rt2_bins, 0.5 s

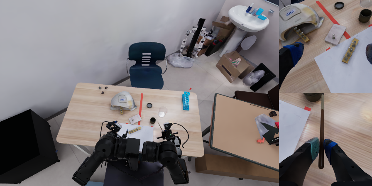R 231 -188 101, 55 28 -78, 38 -92 -6, 6. L 205 128 195, 81 -39 -44, -49 -86 -13, 94. Camera -160 -11 1254, 53 3 -85, 11 -99 3

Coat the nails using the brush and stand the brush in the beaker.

0 155 130 155 124 191 163 255 128 128 128 128 128 128 0
